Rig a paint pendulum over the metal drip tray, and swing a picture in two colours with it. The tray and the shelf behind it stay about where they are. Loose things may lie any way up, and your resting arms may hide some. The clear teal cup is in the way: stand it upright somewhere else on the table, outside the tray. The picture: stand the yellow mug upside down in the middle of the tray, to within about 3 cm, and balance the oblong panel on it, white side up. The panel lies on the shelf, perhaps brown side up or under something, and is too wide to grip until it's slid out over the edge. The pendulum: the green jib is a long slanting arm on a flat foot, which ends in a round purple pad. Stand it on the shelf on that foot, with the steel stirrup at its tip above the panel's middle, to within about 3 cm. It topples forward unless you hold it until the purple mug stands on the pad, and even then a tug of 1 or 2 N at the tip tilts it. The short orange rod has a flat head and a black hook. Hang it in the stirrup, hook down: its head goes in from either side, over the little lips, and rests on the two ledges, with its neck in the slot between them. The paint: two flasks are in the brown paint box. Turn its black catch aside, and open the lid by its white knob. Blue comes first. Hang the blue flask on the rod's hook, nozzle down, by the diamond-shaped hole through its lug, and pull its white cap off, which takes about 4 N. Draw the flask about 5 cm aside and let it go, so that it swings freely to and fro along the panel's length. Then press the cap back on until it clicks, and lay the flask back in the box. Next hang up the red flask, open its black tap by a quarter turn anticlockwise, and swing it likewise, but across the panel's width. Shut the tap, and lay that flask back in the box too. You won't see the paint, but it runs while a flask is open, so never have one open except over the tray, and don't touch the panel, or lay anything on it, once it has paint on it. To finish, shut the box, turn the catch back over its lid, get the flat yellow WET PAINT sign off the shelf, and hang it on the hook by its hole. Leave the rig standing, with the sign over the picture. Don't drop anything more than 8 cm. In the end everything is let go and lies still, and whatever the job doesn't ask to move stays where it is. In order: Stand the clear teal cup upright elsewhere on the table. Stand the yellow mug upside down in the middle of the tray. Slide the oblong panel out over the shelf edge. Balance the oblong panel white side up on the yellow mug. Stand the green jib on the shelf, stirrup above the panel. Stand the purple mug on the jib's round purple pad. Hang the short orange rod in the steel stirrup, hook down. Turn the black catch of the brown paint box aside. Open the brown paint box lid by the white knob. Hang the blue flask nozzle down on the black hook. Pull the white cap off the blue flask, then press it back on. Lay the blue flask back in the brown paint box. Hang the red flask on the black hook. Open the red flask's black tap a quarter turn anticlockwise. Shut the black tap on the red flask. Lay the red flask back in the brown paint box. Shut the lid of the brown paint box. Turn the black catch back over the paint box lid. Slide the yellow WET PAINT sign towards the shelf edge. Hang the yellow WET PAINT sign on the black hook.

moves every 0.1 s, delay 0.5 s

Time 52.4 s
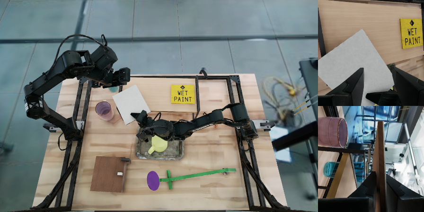C565 R468708337414508550490401497005 L462680360546586521589456488032

R523504482500481498496
R524503484500483499496
R522504485500485499496
R518503487500487499496
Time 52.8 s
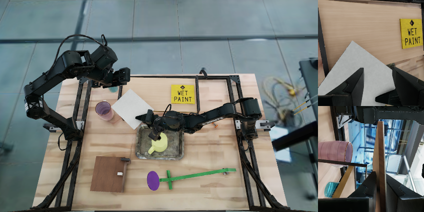C565 R474708332403511521487401494005 L462680360546586521589456488032

R514501490500491499496
R509501495500495500496
R504500497
hold
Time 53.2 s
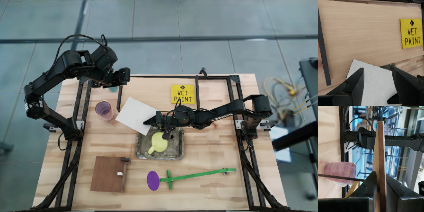C565 R483709325401513495487401492005 L462680360546586521589456488032

hold
hold
hold
hold
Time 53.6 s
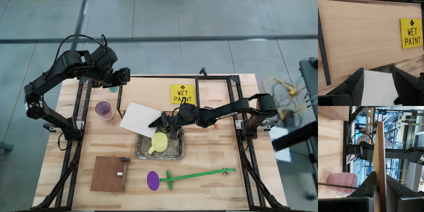C565 R488710322402514485487401492005 L462680360546586521589456488032

R505507497500497499496
R518524487500490498496
R536540476499482497496
R550546470498477497496
R553539471497478498496
R539525480498486498496
R518510491499493499496
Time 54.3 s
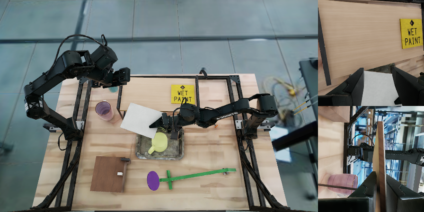C565 R490712321403515482487401492005 L462680360546586521589456488032

R503502498
hold
hold
hold
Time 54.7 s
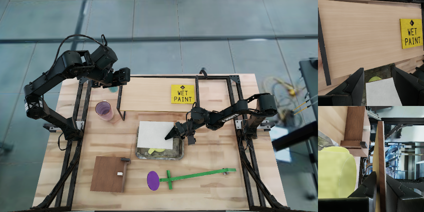C565 R508726310412516455486401492005 L462680360546586521589456488032

hold
R500506501
R500512501
R500513500
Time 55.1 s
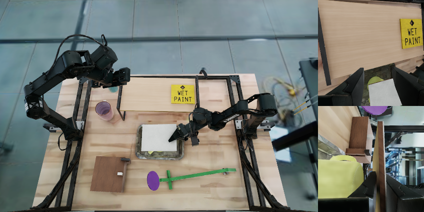C565 R511728309414516452486401492005 L462680360546586521589456488032

R500510500
R500508500
R500505500
R500502499
R501501499500500500530
R501500500500500500530
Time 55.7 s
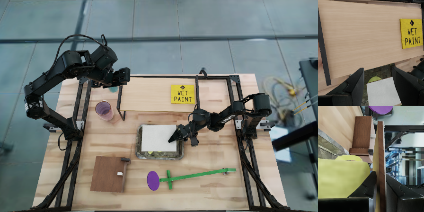C565 R511731309414516452486401492005 L462680360546586521589456488032

R500501500500500500523
R500501500500500500506
hold
hold
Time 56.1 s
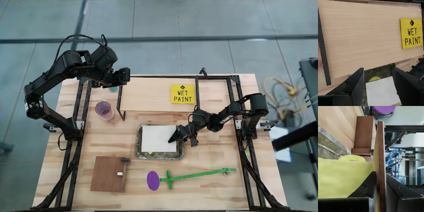C565 R511733309414516452486401492007 L462680360546586521589456488032

hold
R506500503
R510499505
R512499506
